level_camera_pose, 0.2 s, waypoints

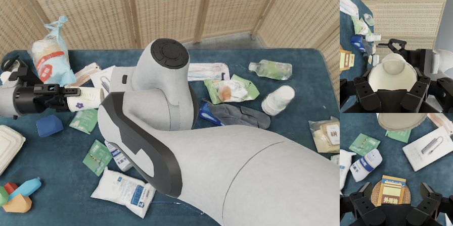R -89 654 256, -30 95 6, 6 -4 100, 85. L -233 598 263, 100 0 6, 0 -100 1, 68. Camera 858, 2 94 35, 100 -2 0
R478663314470595506506496600085 L442649316600500506500400501068

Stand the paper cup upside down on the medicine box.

R463650316452588499496500600085 L442649316600500505500400500068
